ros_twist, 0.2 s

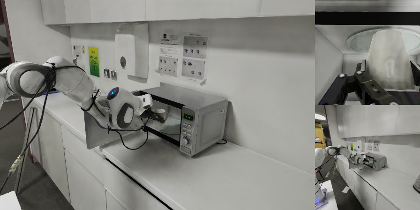R 831 13 131, 82 1 -58, -1 100 0, 67. Camera 89 -783 571, 64 70 -31, 74 -67 2

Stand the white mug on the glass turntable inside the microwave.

twist: {linear: {x: 0.085, y: 0.001, z: -0.005}, angular: {x: 0.00, y: 0.00, z: 0.00}}
gripper: {position: 0.027}
